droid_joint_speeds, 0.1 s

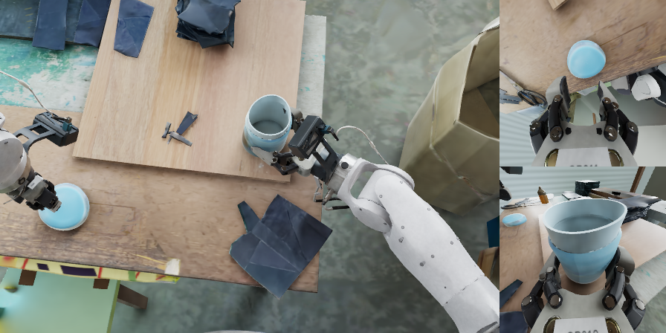R joints -49 -58 27 -74 -44 -24 -6, 541 30 57, 47 88 -5, 88 -47 0, 87. L joints 129 64 -79 -103 -41 -22 -30, 363 401 83, 0 0 -100, -43 -90 0, 52. Camera 154 23 930, 34 3 -94, 10 -99 0

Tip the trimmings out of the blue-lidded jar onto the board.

[0.00, 0.00, 0.00, 0.00, 0.00, 0.00, 0.00, 0.45, 0.00, 0.00, 0.00, 0.00, 0.00, 0.00, 0.00, 0.60]
